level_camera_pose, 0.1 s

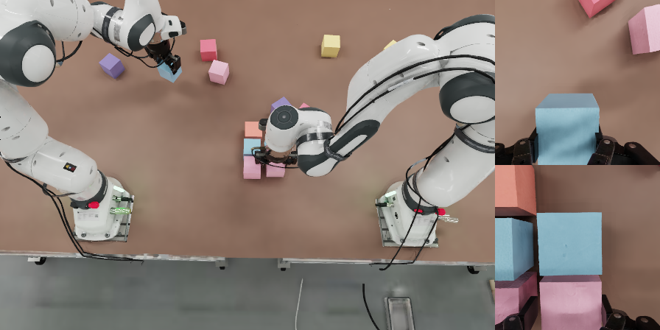R 88 1108 419, -1 100 1, 100 1 -1, 69. L -301 1041 776, 1 100 0, 86 -1 -50, 54. Camera 1156, -1 94 35, 100 1 0
R522777355499600501600501499069 L425760444501600500586499450054

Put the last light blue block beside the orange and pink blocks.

R523762355500600499600500499069 L437748427500600500592500461040
